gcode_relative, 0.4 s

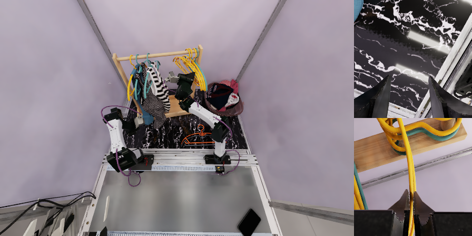R 447 -85 476, 93 -28 22, -27 -16 95, 5. L 173 333 179, 24 -43 -87, -92 -38 -7, 45. Camera -180 12 952, 52 1 -86, 1 -100 -1

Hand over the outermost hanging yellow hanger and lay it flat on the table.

T1 G91 G1 X-0.5 Y0.0 Z8.5 A0.0 B0.0 C0.0 S0.0
T2 G91 G1 X0.0 Y0.0 Z0.0 A0.0 B0.0 C0.0 S44.3
